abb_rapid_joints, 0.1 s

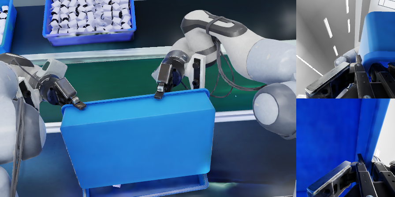R joints -4 52 23 -86 63 46 -21, 403 -27 356, -80 39 45, 50 2 87, 12. L joints -11 36 23 -107 -66 32 40, 390 186 355, -63 -67 39, -49 -5 -87, 12. Camera 51 31 1081, 44 -4 -90, -8 -100 0
T_ROB_R: MoveAbsJ [-4.1,51.8,22.8,-85.9,63.3,46.4,-20.9], vmax, fine, tool0;
T_ROB_R: g_MoveTo 12.1;
T_ROB_L: MoveAbsJ [-11.4,36.3,22.6,-106.7,-65.6,32.3,40.5], vmax, fine, tool0;
T_ROB_L: g_MoveTo 12.0;

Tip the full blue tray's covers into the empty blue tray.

T_ROB_R: MoveAbsJ [-4.0,34.5,22.8,-93.6,53.7,52.4,-35.6], vmax, fine, tool0;
T_ROB_R: g_MoveTo 0.1;
T_ROB_L: MoveAbsJ [-15.3,18.1,24.9,-115.2,-53.8,43.2,53.4], vmax, fine, tool0;
T_ROB_L: g_MoveTo 0.0;
